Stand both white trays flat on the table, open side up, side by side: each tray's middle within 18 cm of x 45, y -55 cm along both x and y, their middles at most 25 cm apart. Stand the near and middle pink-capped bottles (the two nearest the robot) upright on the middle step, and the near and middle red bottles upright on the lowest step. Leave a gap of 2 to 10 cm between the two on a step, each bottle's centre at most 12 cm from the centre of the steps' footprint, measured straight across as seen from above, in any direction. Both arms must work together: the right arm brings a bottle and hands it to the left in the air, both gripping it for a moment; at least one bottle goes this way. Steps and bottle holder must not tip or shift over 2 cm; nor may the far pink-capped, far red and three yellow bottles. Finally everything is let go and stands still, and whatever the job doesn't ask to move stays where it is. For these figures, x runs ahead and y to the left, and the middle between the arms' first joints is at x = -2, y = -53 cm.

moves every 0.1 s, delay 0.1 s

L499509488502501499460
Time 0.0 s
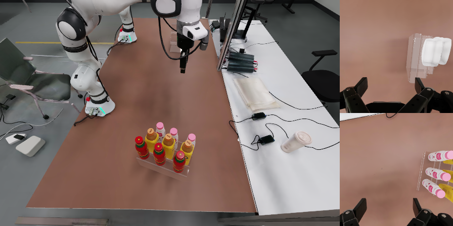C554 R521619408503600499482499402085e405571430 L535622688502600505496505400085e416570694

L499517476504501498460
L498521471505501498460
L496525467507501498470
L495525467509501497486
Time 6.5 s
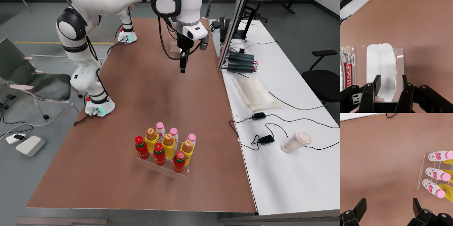C554 R521619408503600499482499402085e405571430 L535694616526581552486557419040e436597658

L506522509
L503518508
L502516508
L501513507
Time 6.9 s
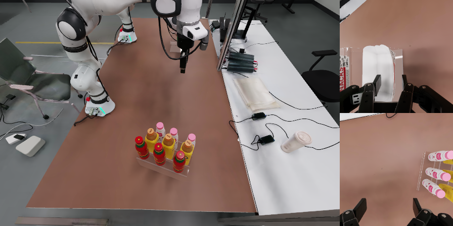C554 R521619408503600499482499402085e405571430 L537699617527581552486557419040e437599657

L501510508
L500510508
L500510508
L499510509
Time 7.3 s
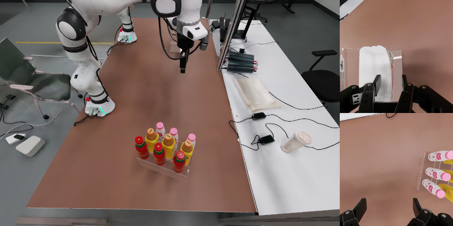C554 R521619408503600499482499402085e405571430 L538702618527581553486557419040e438600657

L499511509
L498509508
L497506507
L497504506
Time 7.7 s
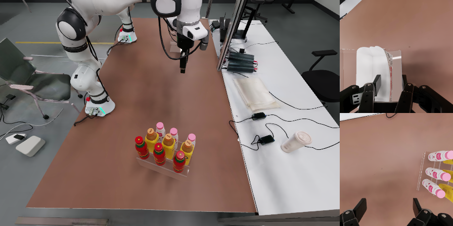C554 R521619408503600499482499402085e405571430 L539705619527581553487557419040e439601657

L496502505
L496502505
L496502505
L496502505
L496502505
L496501505
L496499504
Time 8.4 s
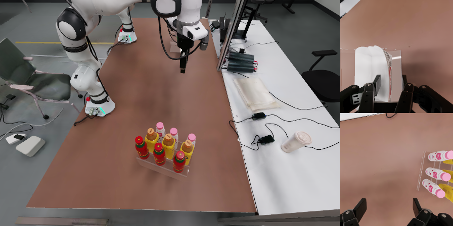C554 R521619408503600499482499402085e405571430 L539706620527581553487557419040e439601657

L497497503
L497495501
L497495500
L497495499
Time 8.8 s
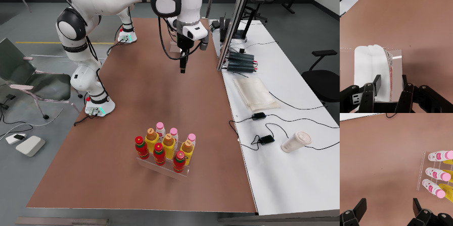C554 R521619408503600499482499402085e405571430 L539706621526581552487557419040e439601658

L497496499
L497497499
L497497499
L497497499
L497497499
L498498500
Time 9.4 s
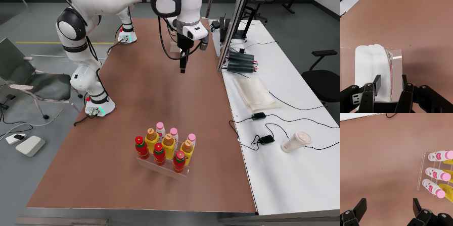C554 R521619408503600499482499402085e405571430 L538706621526581552486557419040e439600658

hold
hold
hold
hold
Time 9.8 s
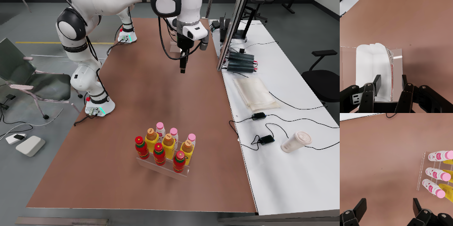C554 R521619408503600499482499402085e405571430 L538705621526581552486557419040e439599658

hold
hold
L501500499500500500460
L501500499500500500460
L501500499500500500460
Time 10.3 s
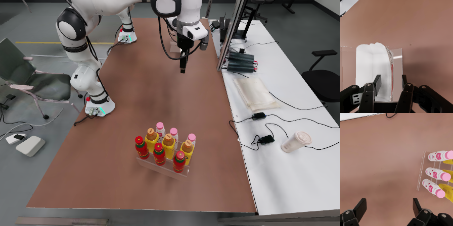C554 R521619408503600499482499402085e405571430 L538705621526581552486557419032e439599658

L501500499500500500476
L501500499500500500491
hold
hold
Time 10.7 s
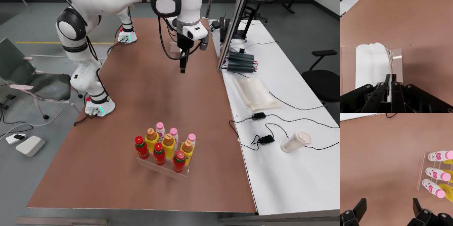C554 R521619408503600499482499402085e405571430 L538705621526581552486557419002e439599658

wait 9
L500493490
L499485480
L497481470
L495482466
L494487466
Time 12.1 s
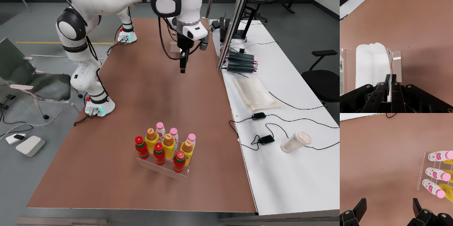C554 R521619408503600499482499402085e405571430 L538701616528581552487556418002e438599657

L495494472
L496500477501499503497
L497503482500499504497
L497503484500499504497
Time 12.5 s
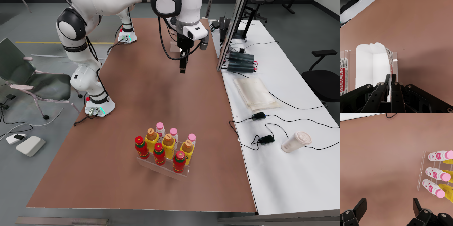C554 R521619408503600499482499402085e405571430 L537696609529580552488557419002e437601654

L496503485500499504497
L495502486500500504497
L494502485499500504497
L494502485499500505497
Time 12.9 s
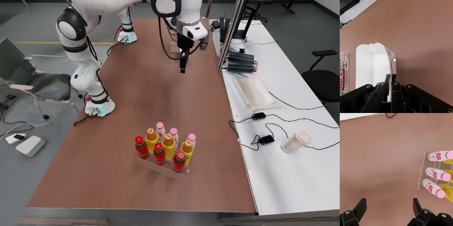C554 R521619408503600499482499402085e405571430 L537695606529580553489558419002e438604652

L494503487499500505497
L494504490500500505497
L494506492500500505497
L493507494500500505497
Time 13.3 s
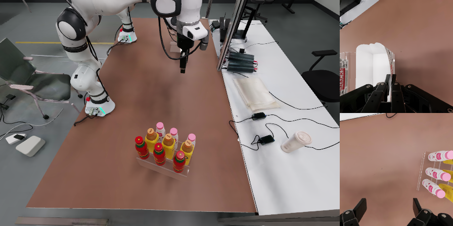C554 R521619408503600499482499402085e405571430 L537694603530580553489558419002e438605651

L494507494499501505497
L494506495499501505497
L494506495499501505497
L494506495499501505497
L494506495499501505497
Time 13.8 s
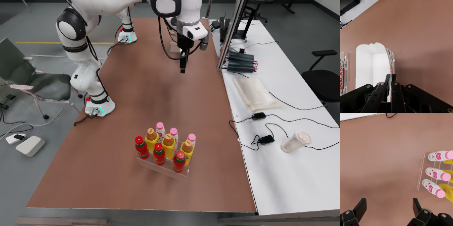C554 R521619408503600499482499402085e405571430 L537694603529580553489558419002e438606650

L495505496500500504497
L497503497
L499502498
hold
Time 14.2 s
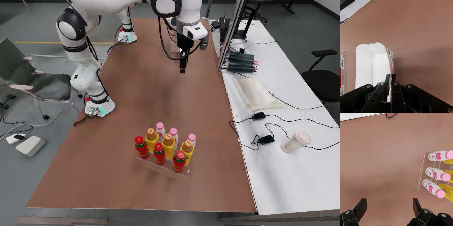C554 R521619408503600499482499402085e405571430 L536695602527581552487557419002e438607650

hold
hold
hold
hold
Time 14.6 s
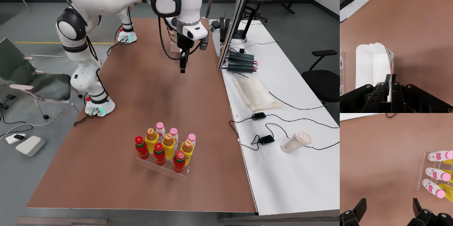C554 R521619408503600499482499402085e405571430 L536696602526581552487557419002e438608649

hold
hold
hold
hold
